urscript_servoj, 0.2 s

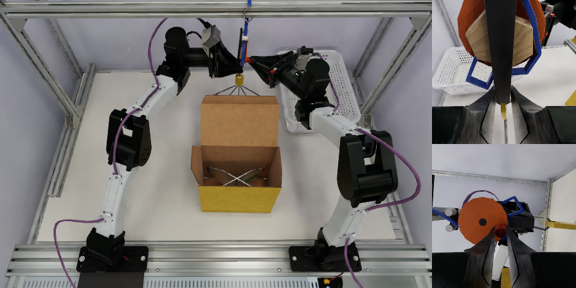R joints 9 104 69 40 -32 90, 492 -105 324, 75 66 8, 9 2 -100, 14. L joints -22 141 129 25 72 -9, 506 -65 288, -7 -100 6, -100 7 -5, 18. Camera -167 1 954, 51 1 -86, 0 -100 -1
servoj([0.1620, 1.8086, 1.2120, 0.6896, -0.5530, 1.5708]) # right
rq_move(212) # right
servoj([-0.3771, 2.4627, 2.2448, 0.4370, 1.2653, -0.1520]) # left
rq_move(201) # left

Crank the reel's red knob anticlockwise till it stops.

servoj([0.1654, 1.7848, 1.1728, 0.6805, -0.6367, 1.5713]) # right
rq_move(255) # right
servoj([-0.3531, 2.5063, 2.2740, 0.4067, 1.1947, -0.1696]) # left
rq_move(255) # left
